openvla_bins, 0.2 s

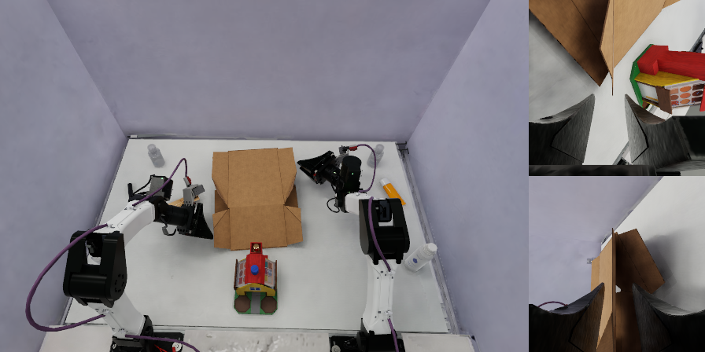R 137 -41 1094, -61 -54 58, 31 51 80, 32. L -180 183 975, 78 26 57, 60 -8 -79, 36. Camera 980, -1 -56 -83

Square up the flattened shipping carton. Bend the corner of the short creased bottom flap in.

119 129 129 128 126 127 95 137 128 133 129 130 128 105
